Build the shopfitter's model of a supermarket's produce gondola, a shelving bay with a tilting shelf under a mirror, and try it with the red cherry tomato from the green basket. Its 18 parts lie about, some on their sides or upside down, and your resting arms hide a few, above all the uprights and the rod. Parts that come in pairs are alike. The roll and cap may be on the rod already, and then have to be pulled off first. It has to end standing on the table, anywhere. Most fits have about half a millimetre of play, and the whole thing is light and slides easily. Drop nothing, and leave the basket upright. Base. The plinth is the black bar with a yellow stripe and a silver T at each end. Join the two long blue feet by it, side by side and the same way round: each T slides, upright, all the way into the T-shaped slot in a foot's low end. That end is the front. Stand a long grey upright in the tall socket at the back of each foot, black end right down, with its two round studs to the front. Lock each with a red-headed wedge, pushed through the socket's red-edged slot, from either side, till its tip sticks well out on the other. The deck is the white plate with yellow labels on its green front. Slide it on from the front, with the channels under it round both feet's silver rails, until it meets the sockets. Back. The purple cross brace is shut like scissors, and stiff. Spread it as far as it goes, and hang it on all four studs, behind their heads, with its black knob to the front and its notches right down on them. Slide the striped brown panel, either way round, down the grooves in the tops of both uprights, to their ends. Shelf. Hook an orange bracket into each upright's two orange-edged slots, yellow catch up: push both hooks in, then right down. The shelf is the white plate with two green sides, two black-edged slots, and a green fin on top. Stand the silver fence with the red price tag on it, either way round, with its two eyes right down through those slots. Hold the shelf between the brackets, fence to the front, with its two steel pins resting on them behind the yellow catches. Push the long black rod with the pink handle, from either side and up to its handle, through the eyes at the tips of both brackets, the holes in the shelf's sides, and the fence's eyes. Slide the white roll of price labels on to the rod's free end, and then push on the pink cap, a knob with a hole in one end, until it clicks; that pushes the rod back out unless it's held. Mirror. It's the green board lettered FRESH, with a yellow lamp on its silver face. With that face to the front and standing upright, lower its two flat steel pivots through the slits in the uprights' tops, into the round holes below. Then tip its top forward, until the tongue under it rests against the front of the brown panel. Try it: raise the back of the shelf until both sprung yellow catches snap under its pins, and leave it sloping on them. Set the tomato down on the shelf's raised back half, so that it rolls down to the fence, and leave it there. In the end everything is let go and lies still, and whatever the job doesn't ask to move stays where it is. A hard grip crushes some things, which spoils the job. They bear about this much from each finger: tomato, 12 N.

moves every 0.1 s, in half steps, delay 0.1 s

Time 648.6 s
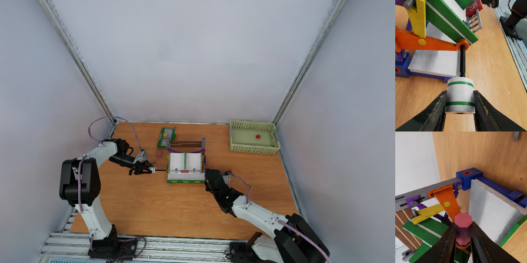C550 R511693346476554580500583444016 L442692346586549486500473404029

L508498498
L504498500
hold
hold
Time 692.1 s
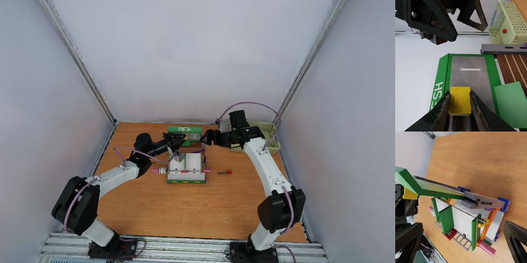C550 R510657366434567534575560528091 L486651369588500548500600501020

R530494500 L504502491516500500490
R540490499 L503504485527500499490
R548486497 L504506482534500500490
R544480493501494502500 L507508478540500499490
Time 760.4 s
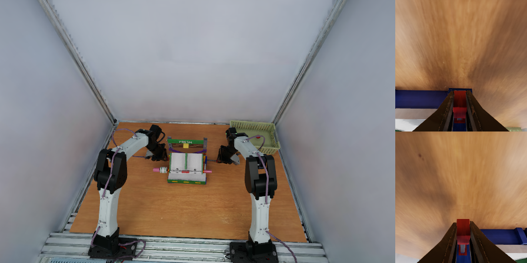C550 R529717371461592501495499400013 L453717374536593498505500600013

R490502498
R493502499
hold
hold
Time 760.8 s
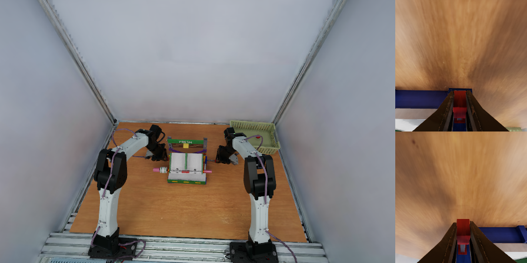C550 R527717371461592501495499400013 L453717374536593498505500600013

hold
R504502500
R506502499
R504502500
R504500500
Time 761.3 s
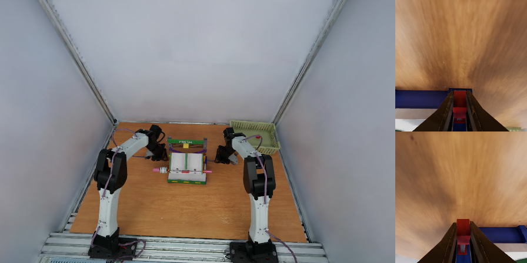C550 R527717371462592501495499400013 L453717374536593498505500600013

hold
hold
hold
hold
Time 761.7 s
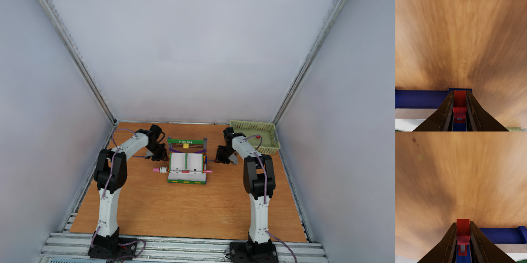C550 R527717371463593501495499400013 L453717374536593498505500600013

hold
hold
R498498501498496501490
R495498503498490501490
R491498500501502502490
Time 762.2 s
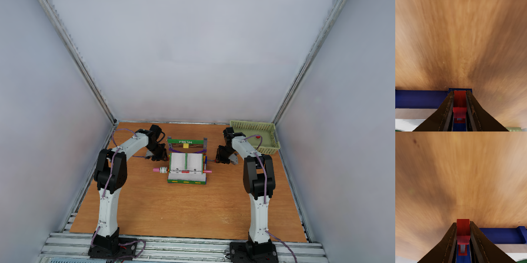C550 R527717371463593501495499400013 L453717374536593498505500600013

R488498495501512502490
R484498495504510503490
R481496499504502503490
R479494502505494502490
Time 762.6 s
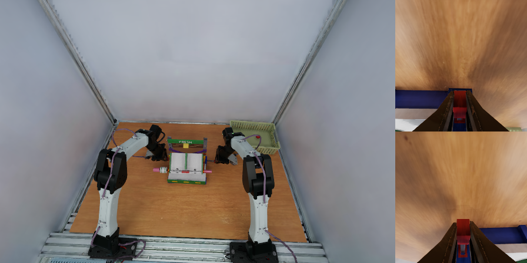C550 R526717371463593500493497400013 L453717374536593498505500600013

R479494502504492500490
R478494505505490502490
R480496506503488501490
R489500501503496501490
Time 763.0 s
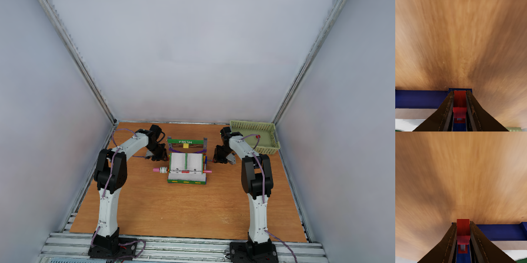C550 R523716371463593500496499400013 L453717374536593498505500600013

R492502498501504502490
R491500496503510501490
R490500494503516501490
R489500497503508501490
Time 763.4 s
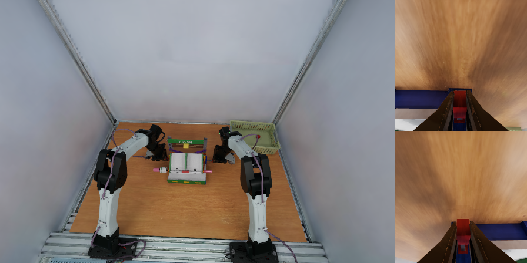C550 R523717371463593500494497400013 L453717374536593498505500600013

R487498498503498501490
R485498501503492501490
R484498504503488501490
R481498503504492503490
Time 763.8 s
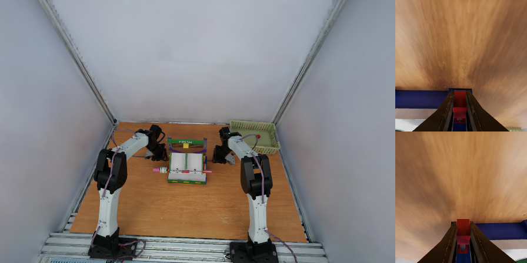C550 R522717371463593500493498400013 L453717374536593498505500600013

R485500501504500503490
R491502500
R491502500
R492502498
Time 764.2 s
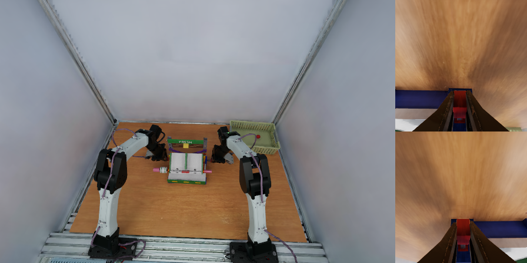C550 R521716371463593500495498400013 L453717374536593498505500600013

R492502498
R492502498
R492502498
R492502498
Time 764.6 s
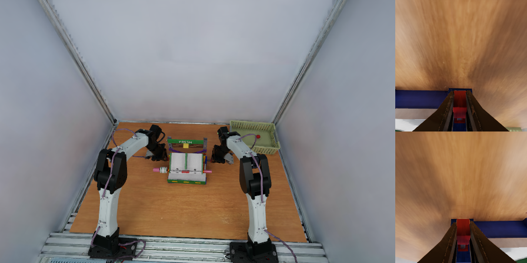C550 R521716371463593500494498400013 L453717374536593498505500600013

R492502498
R495502498
R496502497
hold
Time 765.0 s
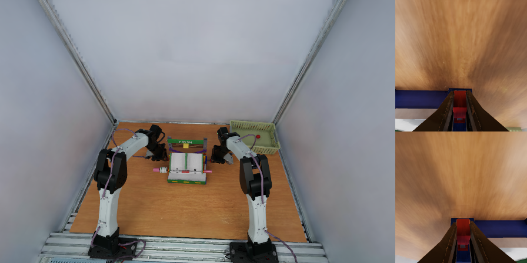C550 R520716371463593502494499400013 L453717374536593498505500600013

hold
R495502498 L503500501
R490502498 L504500500
R484502500 L504500500
R481502499 L504500500
R477500499 L507498501
R470500498 L513498500
R465498498 L518496499
R461498498 L522496499
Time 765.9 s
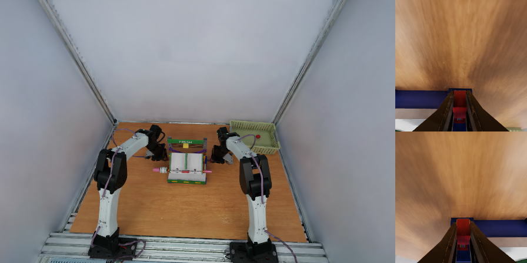C550 R520716371464593502493499400013 L453717374536593498505500600013

R462498497 L522496499
R465498498 L520496499
R472500499 L512498501
R478502498497498504490 L505500502
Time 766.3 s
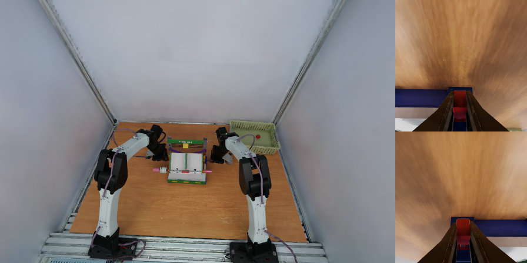C550 R519716371465593502493500400012 L454716374535594498505500600013

R484502500497498504490 L499500503
R486502499497498504490 L496500502
R486502499497496504490
R484502500497496504490
R486502499497496504490
R486504499497498504490
R484502500497498504490
R486502499497498504490
R486502499497498504490
R486502499497498504490
R487502500
R488502499
R488502499
R490502498
